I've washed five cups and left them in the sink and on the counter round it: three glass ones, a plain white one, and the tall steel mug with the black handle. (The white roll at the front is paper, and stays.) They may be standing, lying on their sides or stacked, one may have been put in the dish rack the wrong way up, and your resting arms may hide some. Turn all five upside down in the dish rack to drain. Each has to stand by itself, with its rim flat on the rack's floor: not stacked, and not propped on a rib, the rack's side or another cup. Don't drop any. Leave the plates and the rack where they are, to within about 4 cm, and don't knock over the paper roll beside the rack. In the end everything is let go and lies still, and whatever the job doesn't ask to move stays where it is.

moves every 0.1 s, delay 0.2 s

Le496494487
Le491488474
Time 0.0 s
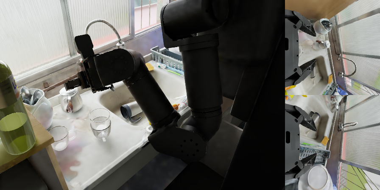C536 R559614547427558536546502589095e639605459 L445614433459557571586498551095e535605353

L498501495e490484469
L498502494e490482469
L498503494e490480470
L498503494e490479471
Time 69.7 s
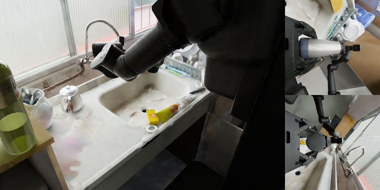C536 R517622518421511440470578554066e626596504 L525631509592522531537425445075e486586415

L500501499500500500510
hold
hold
hold
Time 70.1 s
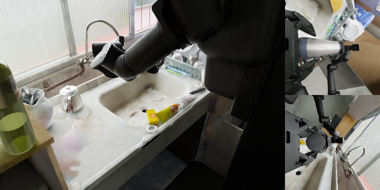C536 R517623517421511440470578554066e626596504 L525631509592522532536425445095e486586415

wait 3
R506499502501501499490 L495501496
R511499504502502498490 L491501493
R525499509505505496490 L479502484
R537498511508507495490 L470502477
R550498515510509494490 L464504474
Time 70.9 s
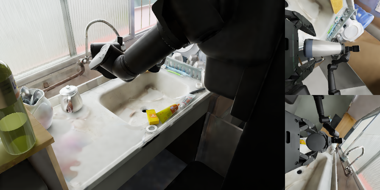C536 R520621519419514442472578557066e630596503 L522631507592521532536425445095e484585413

R557498516511510492490 L464503475
R561499517511511491490 L474502482
R560498516511511492490 L483502490
R560500517511511491490 L493501496
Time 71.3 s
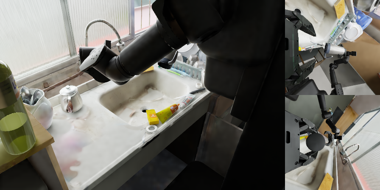C536 R539619525414528457487570570066e647592496 L508632497592521532536425445095e480584407

R559501518511510490490 L497500499
R556504521512511489490
R554506523512512488490
R552508526512512487490
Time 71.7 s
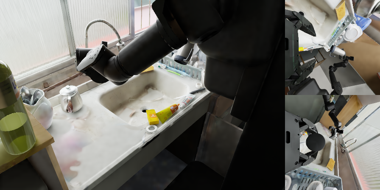C536 R563617533414544476507557582066e662586485 L506632495592521532536425445095e479583406

R550509530512512486490 Le495494500
R547512533512512485490 Le495494500
R544514534512512484490 L498502499
R542515535512512484490
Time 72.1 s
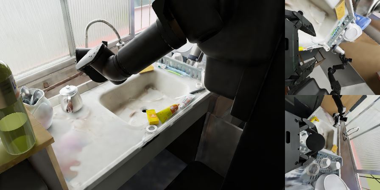C536 R583620546422562500531538587066e670581476 L506632495592521532536425445095e478583406

R542514536513512484490
R537519532511511485490
R531523527509510487490
R520530516505506492490
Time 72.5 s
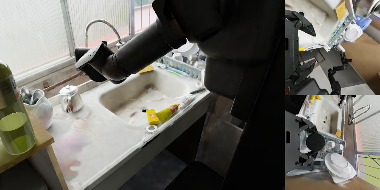C536 R601626561441576526552512584066e672579473 L506632495592521532536425445095e478582406

R512535509503503496490
R506537502
R503535499
R502528499
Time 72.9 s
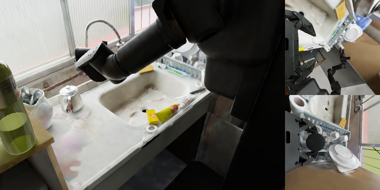C536 R608638568451579536559500580066e672580471 L506632495592522532536425445095e477582406

R502523500
R501515501
R501510500
R501504501 Le497496500
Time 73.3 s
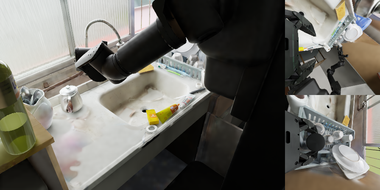C536 R608648567451580536560500580066e670582470 L506632495592522532536425445095e477582406

R502503501 Le497496500
R502503500 L499502499
R502503500
R503503500
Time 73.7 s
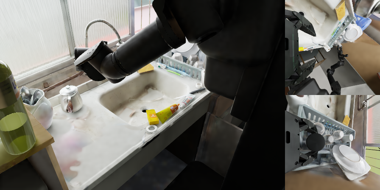C536 R608649568451579536560500580066e670582469 L505632495592522532537425445095e477581406

R503503500
R502503500
R502502500
R502503500
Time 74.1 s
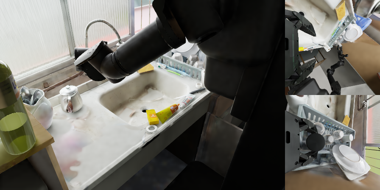C536 R608649568451579536559500580066e670582469 L505632495592521532536425445095e477581406

R502503499
R502502499500500499519
R502502499500500499519
R502502499500500500516
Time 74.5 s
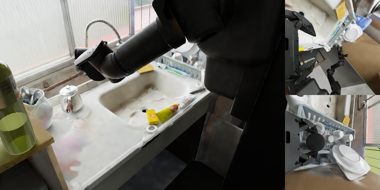C536 R608649568451579537559500580067e670582469 L506632495592521532536425445095e477581406

R500500500500500500508
hold
hold
R499498501
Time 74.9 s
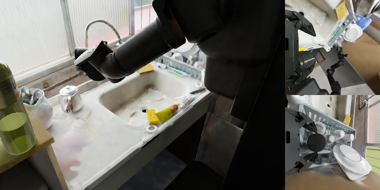C536 R609650567452580536560500580084e670582469 L506632495592522532536425445095e477581406

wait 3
R501494500
R502488499
R504473497
R506461496
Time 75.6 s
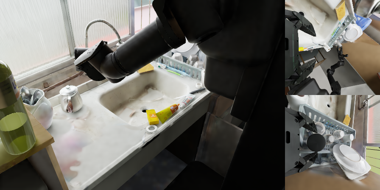C536 R609648568452580537560499580084e671582469 L505632495592522532536425445095e477581406

R507450497501500500510
R508446496501500500510
R507455491501500501509
R505466487501499502504
